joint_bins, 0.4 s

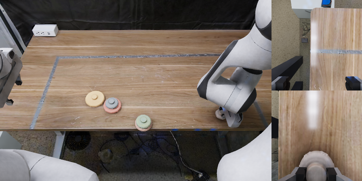R joints -3 22 -5 -156 30 177 -82, 362 -349 30, 0 -1 -100, 100 0 0, 26. L joints -14 -17 51 -151 20 139 -25, 342 487 224, 0 0 -100, 100 0 0, 77. Camera -98 54 781, 62 -1 -79, -2 -100 0

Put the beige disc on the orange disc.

182 91 78 117 71 101 190 0 128 128 128 128 128 128 128 255
